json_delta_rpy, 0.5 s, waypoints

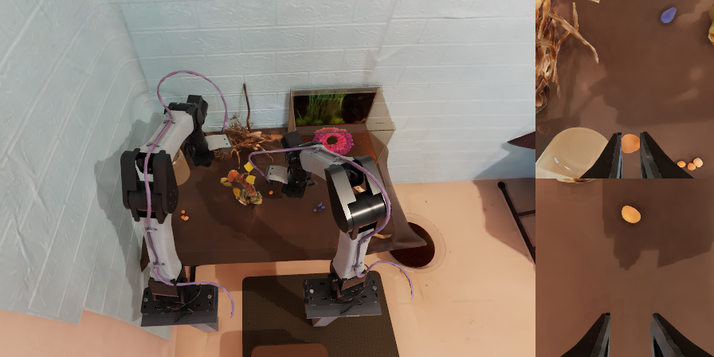R 318 -112 52, 10 13 -99, 95 -31 6, 26. L 404 160 116, 6 -6 -100, -93 -36 -4, 11. Camera -166 -25 930, 52 -1 -85, -5 -100 -2

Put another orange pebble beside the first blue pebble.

{"right": {"position": {"x": -52.6, "y": -77.9, "z": -20.0}, "rotation": {"roll": -8.1, "pitch": 4.0, "yaw": 22.0}}, "left": {"position": {"x": 15.3, "y": -131.2, "z": -71.9}, "rotation": {"roll": 8.1, "pitch": 7.9, "yaw": -31.7}, "grip": 0.00}}
